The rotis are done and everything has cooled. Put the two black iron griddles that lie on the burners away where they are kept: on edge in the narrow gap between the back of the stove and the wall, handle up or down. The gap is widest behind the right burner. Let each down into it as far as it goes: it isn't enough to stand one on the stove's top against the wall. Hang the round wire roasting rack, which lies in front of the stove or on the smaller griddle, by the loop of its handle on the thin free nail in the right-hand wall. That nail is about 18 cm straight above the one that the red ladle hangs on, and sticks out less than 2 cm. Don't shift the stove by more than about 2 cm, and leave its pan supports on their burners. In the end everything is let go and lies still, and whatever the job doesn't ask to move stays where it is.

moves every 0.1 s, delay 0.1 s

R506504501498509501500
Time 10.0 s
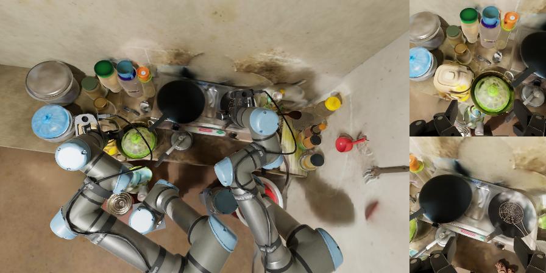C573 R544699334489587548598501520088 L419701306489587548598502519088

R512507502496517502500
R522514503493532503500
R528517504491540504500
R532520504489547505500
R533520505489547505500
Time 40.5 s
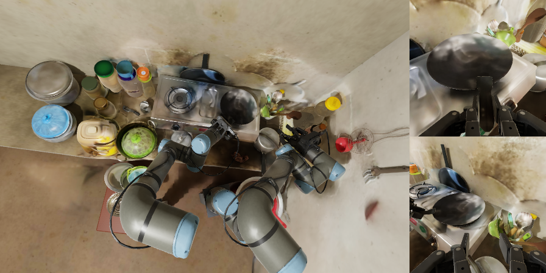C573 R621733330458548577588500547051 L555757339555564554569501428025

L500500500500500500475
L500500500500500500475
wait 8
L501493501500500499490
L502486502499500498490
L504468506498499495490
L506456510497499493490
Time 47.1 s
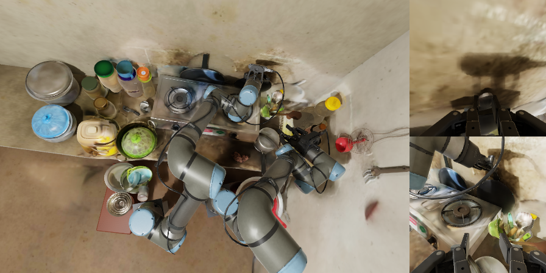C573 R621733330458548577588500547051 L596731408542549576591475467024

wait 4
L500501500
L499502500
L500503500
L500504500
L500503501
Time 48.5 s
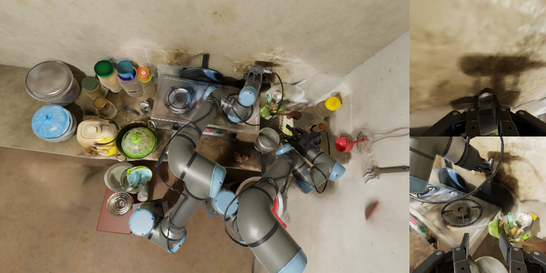C573 R621733330458548577588500547051 L596733408541549576591475467024

L499504500
L500504500
L500504500
L500503501
L500503501
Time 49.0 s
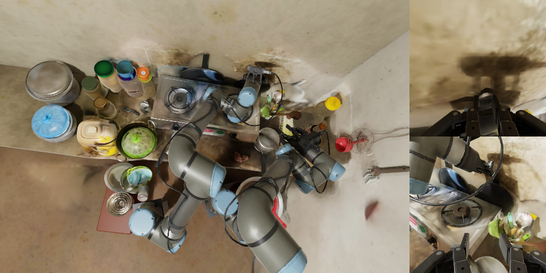C573 R621733330458548577588500547051 L596735408541549576591475467024

L500503500
L499503500
L499503500
L500503500
L500503501
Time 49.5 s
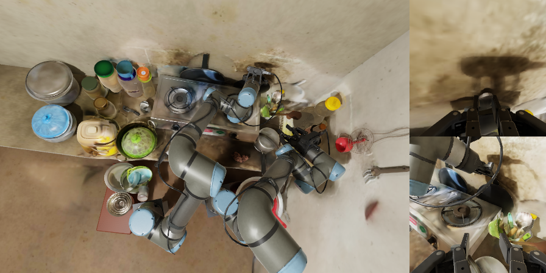C573 R621733330458548577588500547051 L596736409541549576591475467024

L500503500
L500503500
L500503500
L500504500
L500504500
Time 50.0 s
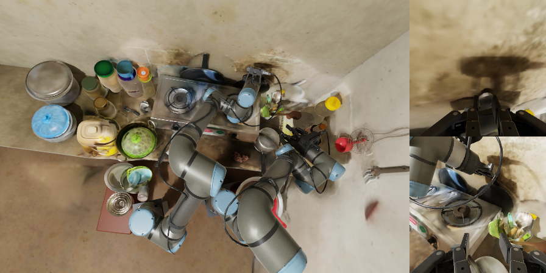C573 R621733330458548577588500547051 L596737409541549576591475467024

L500504500
L500505500
L500505500
L500505500
L499505500
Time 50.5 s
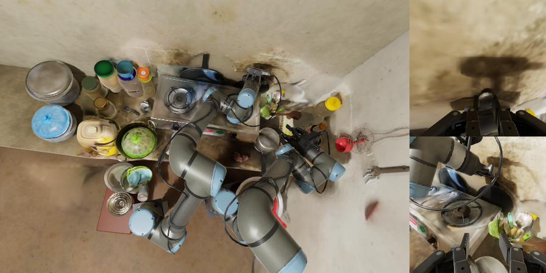C573 R621733330458548577588500547051 L596738409542549577591475467024

L499505500
L500506500
L500506500
L500507500
L500506500
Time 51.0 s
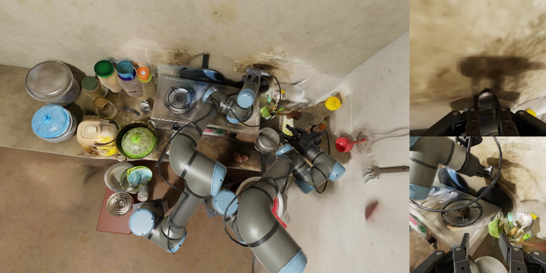C573 R621733330458548577588500547051 L596739409542549577591475467024

L500506500
L500506500
L500507500
L500508500
L500509499
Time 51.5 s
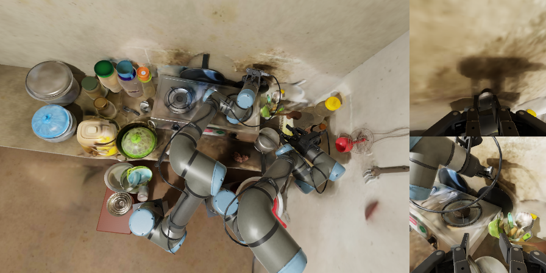C573 R621733330458548577588500547051 L596739409542548577591475466024

L499510499
L500500500500500500490
hold
hold
hold
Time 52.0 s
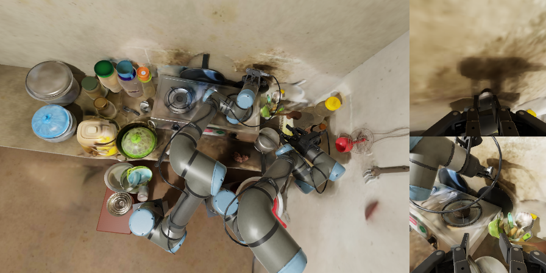C573 R621733330458548577588500547051 L596739409542548577591475466024

hold
L500501500500500500514
L500501500500500500514
L500501500500500500514
L500501500500500500509
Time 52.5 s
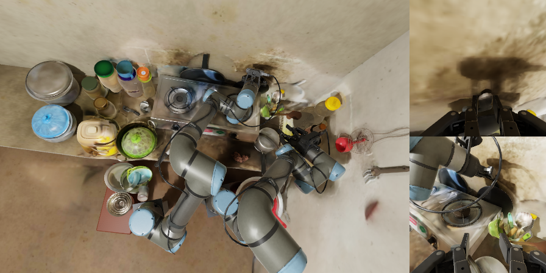C573 R621733330458548577588500547051 L596739409542548577591475466033

hold
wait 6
L496496493500500500504
L493492487
L486483474500500500513
L482476467500500500509
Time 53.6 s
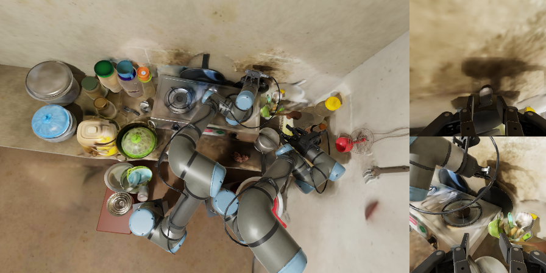C573 R621733330458548577588500547051 L594738406542548577591475466041

L476470453500500500509
L474466446
L472464438
L471464437
L476469448
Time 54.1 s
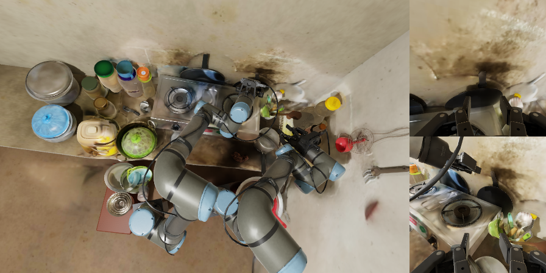C573 R621733330458548577588500547051 L583726384542549577591475466050

L481475460
L491486480
L496493490
L500498499
hold
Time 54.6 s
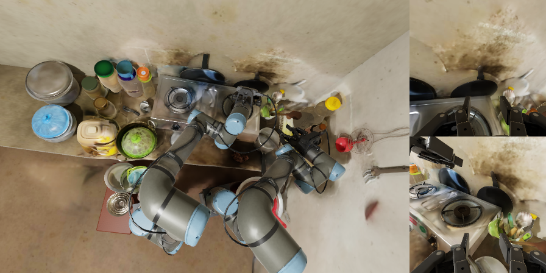C573 R621733330458548577588500547051 L577718371542548577591475466050

hold
hold
hold
hold
hold
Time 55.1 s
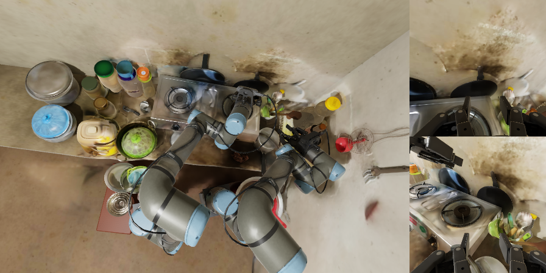C573 R621733330458548577588500547051 L577718371542548577591475466050

hold
hold
hold
hold
hold
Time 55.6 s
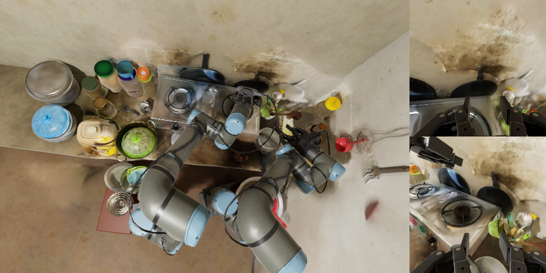C573 R621733330458548577588500547051 L577718371542548577591475466050

done
